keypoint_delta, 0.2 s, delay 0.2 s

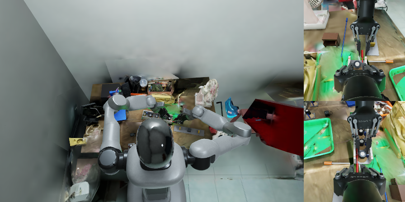R 159 1469 625, -56 82 11, 19 0 98, 20. L 121 1455 654, 58 81 -9, -16 1 -99, 26. Camera 1502, -2 87 49, 100 2 0

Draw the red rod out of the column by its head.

R501500500504501520496501480 L500500500504500525496500475
